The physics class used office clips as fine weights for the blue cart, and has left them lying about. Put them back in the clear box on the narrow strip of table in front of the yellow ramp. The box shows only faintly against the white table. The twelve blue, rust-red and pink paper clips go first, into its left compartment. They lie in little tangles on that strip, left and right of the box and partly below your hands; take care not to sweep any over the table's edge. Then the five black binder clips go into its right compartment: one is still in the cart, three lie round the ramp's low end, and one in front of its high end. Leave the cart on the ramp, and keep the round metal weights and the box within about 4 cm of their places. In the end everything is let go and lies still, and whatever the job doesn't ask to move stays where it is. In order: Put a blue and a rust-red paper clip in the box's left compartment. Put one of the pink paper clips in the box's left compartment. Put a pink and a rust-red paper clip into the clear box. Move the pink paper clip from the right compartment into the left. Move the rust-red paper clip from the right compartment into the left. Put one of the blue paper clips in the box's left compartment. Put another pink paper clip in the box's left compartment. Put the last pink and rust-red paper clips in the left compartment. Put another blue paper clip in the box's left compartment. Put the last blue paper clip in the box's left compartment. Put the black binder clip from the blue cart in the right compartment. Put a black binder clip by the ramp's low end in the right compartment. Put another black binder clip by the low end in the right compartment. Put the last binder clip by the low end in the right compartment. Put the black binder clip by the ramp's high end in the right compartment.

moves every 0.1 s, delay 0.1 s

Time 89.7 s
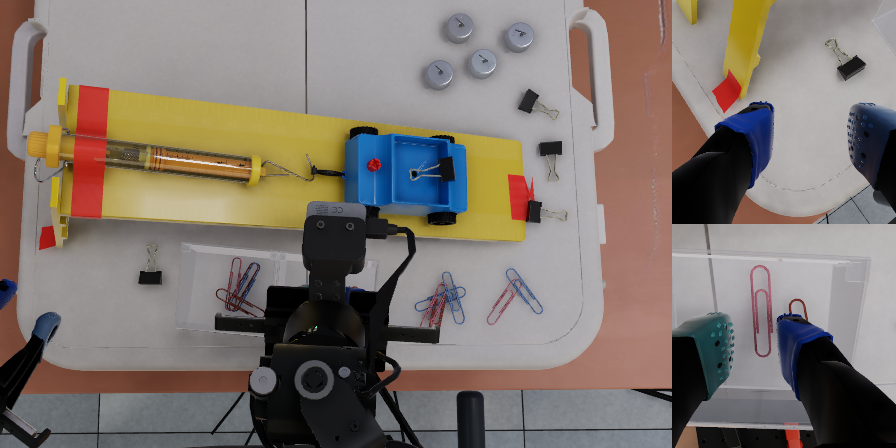C580 R497654260503594533600500492019e523594199 L440637260543567560580501441037e414574186

R500503501
hold
R500500502
hold
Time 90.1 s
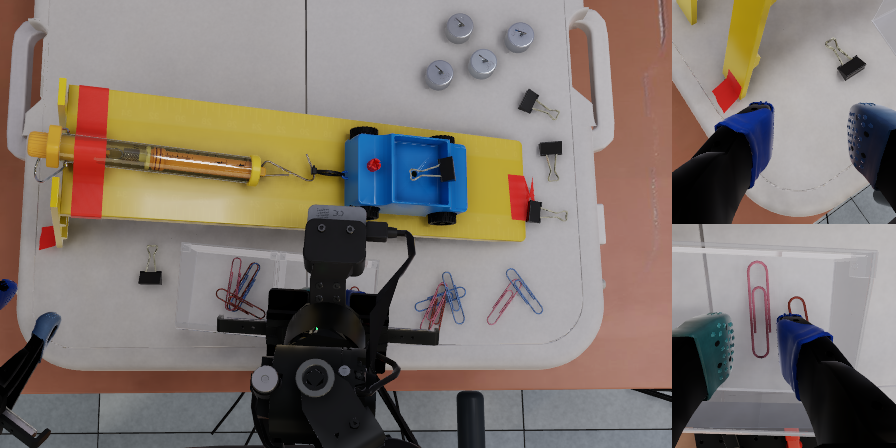C580 R497656260503594533600500492019e523594199 L440637260543567560580501441037e414574186

hold
R500502502
R499506501
R499504500
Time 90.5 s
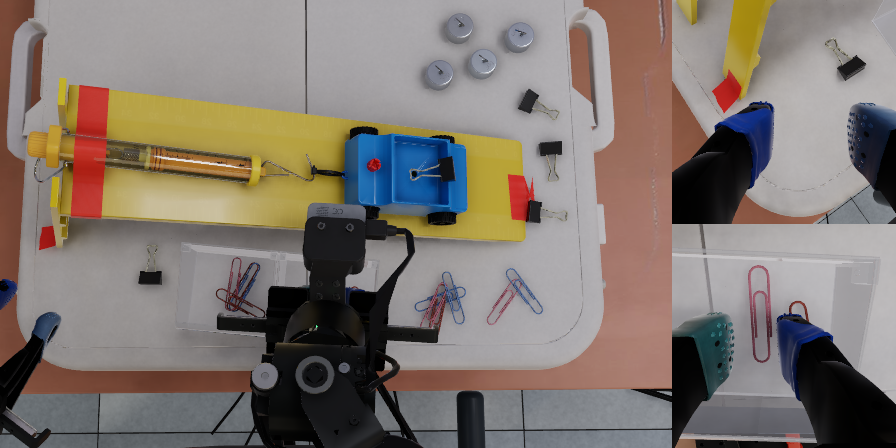C580 R497656260503594533600500492019e523594199 L440637260543567560580501441037e414574186

R500504500
R500504501
R500505500
R500504500
